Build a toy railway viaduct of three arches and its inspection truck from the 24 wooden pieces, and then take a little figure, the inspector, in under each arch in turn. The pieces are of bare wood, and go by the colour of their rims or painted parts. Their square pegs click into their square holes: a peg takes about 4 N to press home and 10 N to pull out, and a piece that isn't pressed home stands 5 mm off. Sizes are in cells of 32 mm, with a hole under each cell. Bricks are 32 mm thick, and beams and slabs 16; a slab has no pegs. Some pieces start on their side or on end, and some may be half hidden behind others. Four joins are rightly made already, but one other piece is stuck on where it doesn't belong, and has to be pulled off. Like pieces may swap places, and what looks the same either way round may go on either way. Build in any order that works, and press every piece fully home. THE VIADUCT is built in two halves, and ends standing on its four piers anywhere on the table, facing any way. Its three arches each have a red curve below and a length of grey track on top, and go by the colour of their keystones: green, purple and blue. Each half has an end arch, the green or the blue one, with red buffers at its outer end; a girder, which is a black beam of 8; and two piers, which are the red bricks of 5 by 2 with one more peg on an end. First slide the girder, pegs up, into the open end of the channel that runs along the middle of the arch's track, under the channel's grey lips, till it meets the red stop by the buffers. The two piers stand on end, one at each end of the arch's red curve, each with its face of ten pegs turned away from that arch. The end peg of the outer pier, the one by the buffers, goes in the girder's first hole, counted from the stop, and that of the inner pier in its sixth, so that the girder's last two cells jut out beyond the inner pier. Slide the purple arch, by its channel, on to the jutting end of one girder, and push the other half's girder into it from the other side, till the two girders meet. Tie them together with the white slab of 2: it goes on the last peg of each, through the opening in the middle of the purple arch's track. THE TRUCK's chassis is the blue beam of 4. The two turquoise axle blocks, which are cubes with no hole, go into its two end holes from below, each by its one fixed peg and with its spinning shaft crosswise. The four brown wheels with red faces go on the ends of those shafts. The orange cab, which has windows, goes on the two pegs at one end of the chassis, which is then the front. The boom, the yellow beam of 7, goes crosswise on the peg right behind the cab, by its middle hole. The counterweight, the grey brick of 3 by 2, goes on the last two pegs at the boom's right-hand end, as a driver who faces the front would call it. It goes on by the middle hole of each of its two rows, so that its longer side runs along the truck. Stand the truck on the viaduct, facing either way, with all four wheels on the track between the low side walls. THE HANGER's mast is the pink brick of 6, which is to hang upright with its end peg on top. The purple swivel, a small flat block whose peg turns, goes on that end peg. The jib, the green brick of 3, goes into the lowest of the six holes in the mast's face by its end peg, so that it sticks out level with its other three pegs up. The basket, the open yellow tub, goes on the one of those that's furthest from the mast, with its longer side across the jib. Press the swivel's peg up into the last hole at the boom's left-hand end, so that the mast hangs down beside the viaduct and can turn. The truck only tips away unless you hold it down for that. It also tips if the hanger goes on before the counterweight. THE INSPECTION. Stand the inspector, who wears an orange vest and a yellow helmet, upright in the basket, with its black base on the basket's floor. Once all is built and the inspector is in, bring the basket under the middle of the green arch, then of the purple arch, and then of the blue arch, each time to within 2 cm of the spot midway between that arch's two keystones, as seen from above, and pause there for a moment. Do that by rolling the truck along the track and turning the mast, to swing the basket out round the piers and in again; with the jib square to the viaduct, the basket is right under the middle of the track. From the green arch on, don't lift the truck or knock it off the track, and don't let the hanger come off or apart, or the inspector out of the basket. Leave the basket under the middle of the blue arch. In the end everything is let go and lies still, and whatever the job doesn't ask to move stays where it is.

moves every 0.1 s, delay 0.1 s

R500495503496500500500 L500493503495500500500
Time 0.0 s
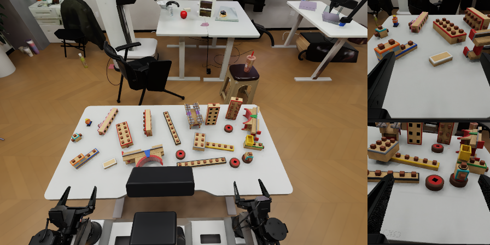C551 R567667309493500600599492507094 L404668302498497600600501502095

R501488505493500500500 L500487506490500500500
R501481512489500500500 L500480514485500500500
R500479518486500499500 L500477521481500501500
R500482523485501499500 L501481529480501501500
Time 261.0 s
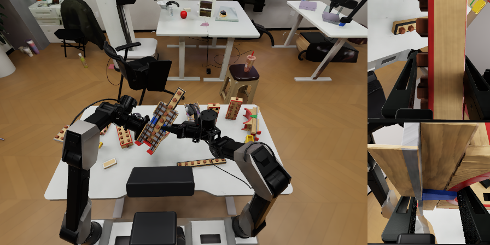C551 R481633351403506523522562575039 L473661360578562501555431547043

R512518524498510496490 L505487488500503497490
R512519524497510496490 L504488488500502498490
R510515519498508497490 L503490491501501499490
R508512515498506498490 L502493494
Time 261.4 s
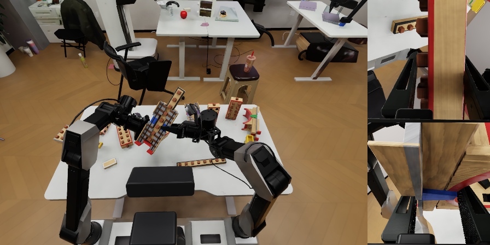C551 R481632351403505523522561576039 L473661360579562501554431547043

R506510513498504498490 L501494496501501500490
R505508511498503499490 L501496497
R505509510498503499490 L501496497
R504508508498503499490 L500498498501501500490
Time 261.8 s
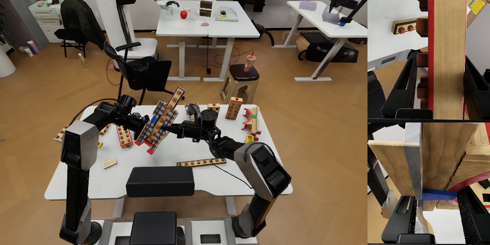C551 R481632351403505523521561576039 L472661360578563501555431547043

R503506506498501499490 L500499500501500501490
R502504504 L499500501
R502503501498500500490 L498501503501499502490
R502503501 L498501502
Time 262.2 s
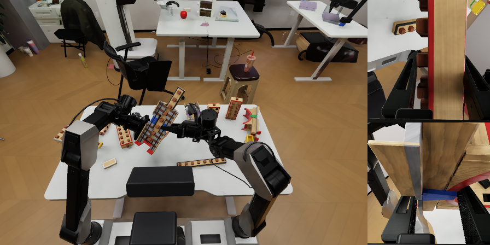C551 R481632351403505523521562576039 L472661361578563502555431547043

R502503501 L499501502
R501503501 L499502502
R501503501 L499501502
R501503501 L499501502
R501503501 L499501502
R501503501 L499501502
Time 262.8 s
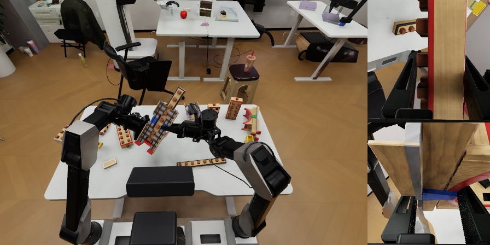C551 R481632351403505523521562576039 L472661361577564502555432547043

R501502501 L499501502
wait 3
R502504504500501499490 L500498498500501499490
R503506506500503499490 L502497496
R504506507500503499490 L502497496500502499490
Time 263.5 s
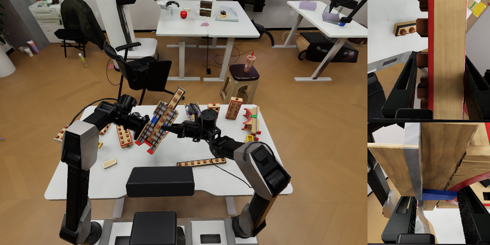C551 R482633352403505522520562575039 L472661361577564503556431547043

R504507509499504498490 L502495494499502498490
R505508511499505498490 L503494492498502497490
R505509512499505497490 L503494492498502497490
R506510514499506497490 L503493491498502497490
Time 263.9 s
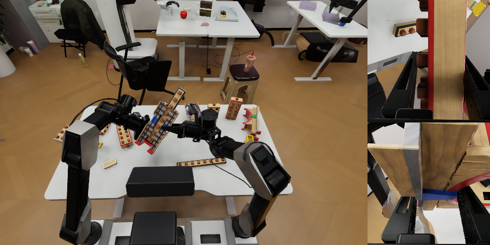C551 R482633352403505523521563575039 L472661361577564502556431546043

R507512516499507497490 L504491489498503497490
R508512516499508497490 L504491488498503497490
R508512516499508497490 L504491489498503497490
R508512516499507497490 L504491489498503497490
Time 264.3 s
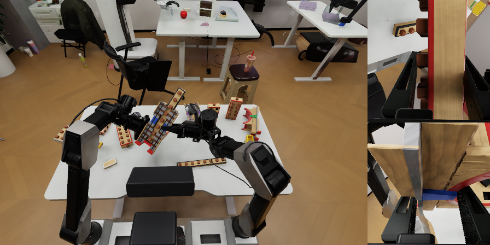C551 R482633352403505523521563575039 L472661361577564502556431546043

R508511516499507497490 L504490489498503497490
R508511516499507497490 L504491489498502497490
R508511516499507497490 L503491489498502497490
R507511516500507497490 L503490489498503497490
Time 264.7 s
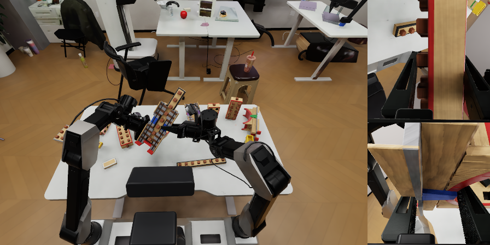C551 R482633352403506523522563575039 L473661361577563502556431546043

R507510516500507497490 L503489489498503497490
R508511516500507497490 L503490489498502497490
R508511516499507497490 L503490488498502497490
R508511516499507497490 L503490488498502497490
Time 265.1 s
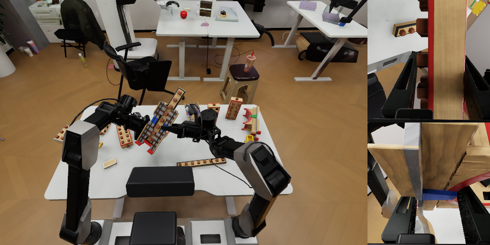C551 R482633352403506523522563575039 L473661361577563502555431546043

R508511516499507498490 L503490489498502497490
R508510516500507498490 L503489489498503497490
R508510516499507497490 L503489489498503497490
R508511516499507497490 L503490489498502497490
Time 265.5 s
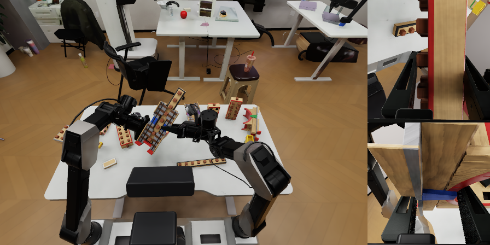C551 R482633352403506523521562575039 L472661361577563502555431546043

R500500500500500500490 L500500500500500500490
hold
R501501502
R501502501
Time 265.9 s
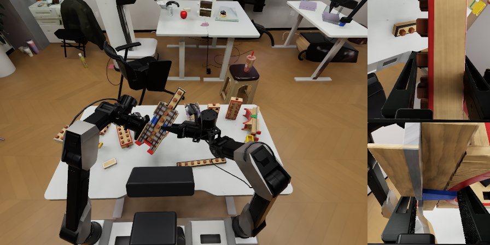C551 R482633352403506523522562575039 L472661361577563502555431546043

R501502501
R503505506499503498490 L502496495498501498490
R506509511499506497490 L503493491497502497490
R508512516498508496490 L504490488496503496490
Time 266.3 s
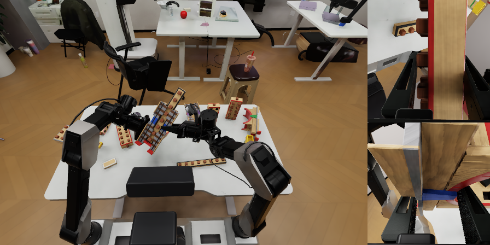C551 R482633352403506523522563575039 L473661361578563502555431546043

R510515520498510495490 L505487486496503495490
R512519525498512494490 L506485483495504494490
R514523530498515493490 L506482480495504494490
R515525531497515493490 L507482480495505494490
